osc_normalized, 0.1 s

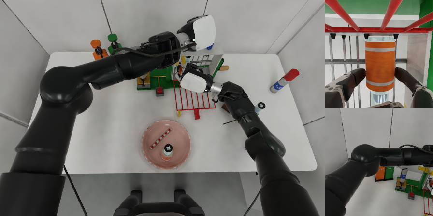R 611 -124 111, 98 13 -13, -13 99 0, 41, tips 5 119 185, 6 182 179, 0 118 110, -25 125 117, -49 124 113. L 614 -117 255, 69 17 -71, 25 -97 0, 19, tips 3 135 185, 4 170 184, 10 119 114, 34 124 118, 58 125 113. Camera 151 2 717, 40 -3 -92, -2 -100 3

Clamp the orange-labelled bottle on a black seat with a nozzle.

[-0.002, -0.001, -0.012, 0.000, 0.000, 0.000, 1.00, 0.000, 0.000, 0.000, 0.000, 0.000, 0.000, 0.000, 0.000, 0.000, 0.000, 0.000, 0.000, 0.000, 0.000, 0.000, 0.000, 0.000, 0.000, 0.000, 0.000, 0.000, 0.86, 0.000, 0.000, 0.000, 0.000, 0.000, 0.000, 0.000, 0.000, 0.000, 0.000, 0.000, 0.000, 0.000, 0.000, 0.000]
